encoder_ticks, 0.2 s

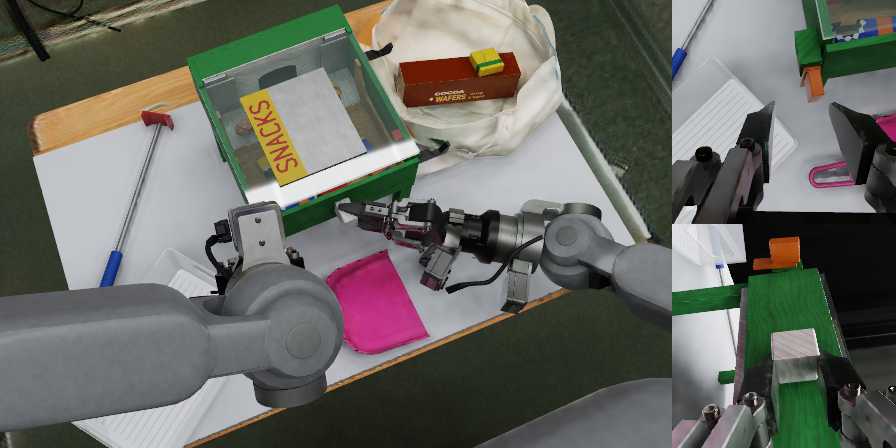R joints -61 34 -6 95 -57 26 31, 443 -100 137, 54 84 0, 0 0 100, 26. L joints -41 -64 82 -128 -145 -8 -79, 409 34 188, 54 0 -84, -13 -99 -8, 37. Camera 107 48 979, 36 -14 -92, -37 -93 0
1353,2435,1979,3126,1399,2342,2404,26,1576,1314,2981,597,400,1956,1150,37

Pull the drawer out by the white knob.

1334,2423,1979,3141,1398,2330,2414,0,1544,1409,3002,586,396,2057,1214,38
